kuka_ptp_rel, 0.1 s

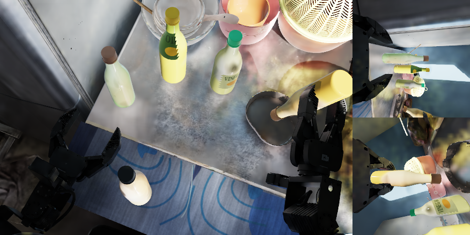R joints -31 -52 84 -95 126 55 42, 522 -188 224, 99 13 10, -15 93 33, 42. L joints 33 19 -10 -92 10 -34 8, 357 238 92, 99 -9 -5, -9 -100 0, 104. Camera 156 -22 850, 32 12 -94, 36 -93 0

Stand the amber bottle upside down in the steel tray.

R: PTP_REL {A1 -0.64, A2 1.39, A3 -0.30, A4 1.04, A5 3.70, A6 -3.55, A7 4.45}
R: GRIP(0.0)
L: PTP_REL {A1 -1.45, A2 -0.64, A3 -0.20, A4 1.98, A5 0.02, A6 -1.08, A7 -0.20}
L: GRIP(102.9)
